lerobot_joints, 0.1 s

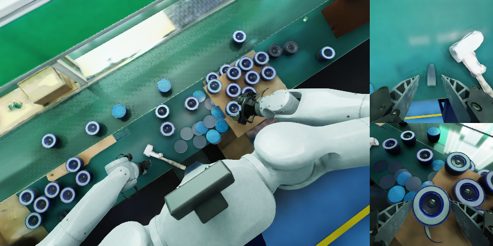R joints -44 28 -17 -136 52 7 2, 175 -300 105, 42 28 -87, 57 -82 1, 71. L joints 47 -18 1 -131 -125 26 64, 178 202 29, -1 0 -100, -11 -99 0, 46. Camera 123 -13 908, 14 -9 -99, -55 -84 -1
{"right_j1.pos": -44.1, "right_j2.pos": 28.3, "right_j3.pos": -17.1, "right_j4.pos": -135.8, "right_j5.pos": 52.4, "right_j6.pos": 7.1, "right_j7.pos": 2.2, "right_grip.pos": 86, "left_j1.pos": 47.3, "left_j2.pos": -17.8, "left_j3.pos": 1.3, "left_j4.pos": -130.9, "left_j5.pos": -124.7, "left_j6.pos": 25.6, "left_j7.pos": 64.0, "left_grip.pos": 55}

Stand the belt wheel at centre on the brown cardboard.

{"right_j1.pos": -44.4, "right_j2.pos": 26.5, "right_j3.pos": -18.4, "right_j4.pos": -134.5, "right_j5.pos": 51.8, "right_j6.pos": 6.1, "right_j7.pos": 1.3, "right_grip.pos": 72, "left_j1.pos": 47.3, "left_j2.pos": -17.8, "left_j3.pos": 1.3, "left_j4.pos": -130.9, "left_j5.pos": -124.7, "left_j6.pos": 25.6, "left_j7.pos": 64.0, "left_grip.pos": 56}
